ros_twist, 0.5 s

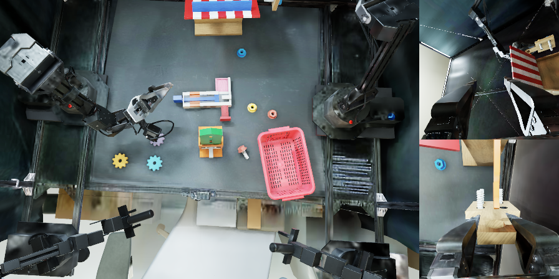R 385 -211 201, -4 27 -96, 99 11 -1, 38. L -23 118 241, 42 -84 36, 58 -6 -81, 43. Camera -311 -21 1048, 18 1 -98, 6 -100 0

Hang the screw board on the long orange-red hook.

right_twist: {linear: {x: -0.002, y: 0.019, z: -0.003}, angular: {x: 0.00, y: 0.00, z: 0.00}}
right_gripper: {position: 0.020}
left_twist: {linear: {x: 0.000, y: 0.000, z: 0.000}, angular: {x: 0.00, y: 0.00, z: 0.00}}
left_gripper: {position: 0.044}
